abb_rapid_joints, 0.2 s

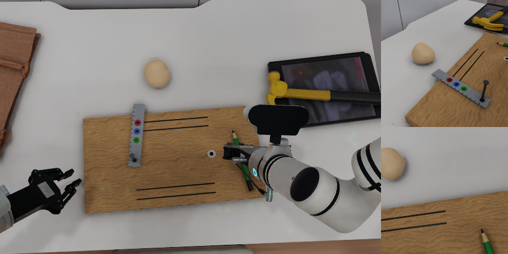R joints 81 82 -15 114 17 -47 -29, 309 -115 85, 38 17 -91, 1 -98 -18, 19. L joints 0 -60 149 96 -5 20 -35, 249 213 104, 47 -60 -64, -79 -62 0, 19. Camera 150 13 853, 26 -4 -97, -3 -100 4
T_ROB_R: MoveAbsJ [81.0,81.6,-15.0,113.6,16.8,-47.2,-28.8], vmax, fine, tool0;
T_ROB_R: g_MoveTo 19.4;
T_ROB_L: MoveAbsJ [0.2,-60.2,149.1,95.7,-4.9,19.9,-35.3], vmax, fine, tool0;
T_ROB_L: g_MoveTo 19.3;

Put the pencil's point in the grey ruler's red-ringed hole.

T_ROB_R: MoveAbsJ [89.7,83.5,-21.6,113.3,19.8,-44.8,-35.0], vmax, fine, tool0;
T_ROB_R: g_MoveTo 19.1;
T_ROB_L: g_MoveTo 19.4;
